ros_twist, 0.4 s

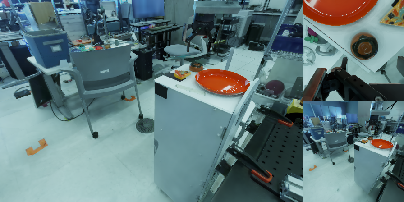R 645 -89 80, 2 0 -100, 67 74 1, 80. Camera 305 466 264, 62 -54 -57, -66 -75 -1

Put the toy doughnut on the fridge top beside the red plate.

twist: {linear: {x: -0.001, y: 0.001, z: 0.006}, angular: {x: -0.01, y: 0.00, z: -0.01}}
gripper: {position: 0.080}
